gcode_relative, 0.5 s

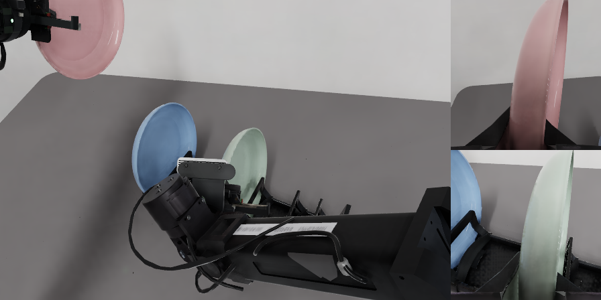R 355 31 130, 90 -1 -43, 1 -100 4, 10. L 447 316 377, 91 4 -41, 0 -100 -8, 10. Camera -45 -35 632, 69 10 -71, 15 -99 0

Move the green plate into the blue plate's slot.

T1 G91 G1 X-1.8 Y-2.1 Z7.2 A2.9 B-1.0 C-0.1 S0.0
T2 G91 G1 X0.0 Y0.0 Z0.0 A0.0 B0.0 C0.0 S0.0
